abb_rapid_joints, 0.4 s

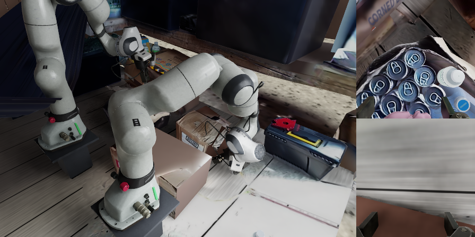R joints -25 63 10 -104 71 138 10, 553 -276 32, 23 71 -67, -97 18 -14, 88. L joints -27 6 26 -143 -21 157 62, 521 272 325, 18 -10 -98, -71 -70 -5, 88. Camera -296 -744 921, 61 56 -56, 68 -74 0
T_ROB_R: MoveAbsJ [-25.4,63.4,10.2,-103.6,71.3,137.7,9.7], vmax, fine, tool0;
T_ROB_R: g_MoveTo 87.8;
T_ROB_L: MoveAbsJ [-26.8,6.4,25.7,-142.7,-20.6,157.0,62.4], vmax, fine, tool0;
T_ROB_L: g_MoveTo 87.8;

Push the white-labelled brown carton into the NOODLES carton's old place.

T_ROB_R: MoveAbsJ [-22.4,63.6,14.7,-104.2,75.0,141.6,9.4], vmax, fine, tool0;
T_ROB_L: g_MoveTo 87.6;
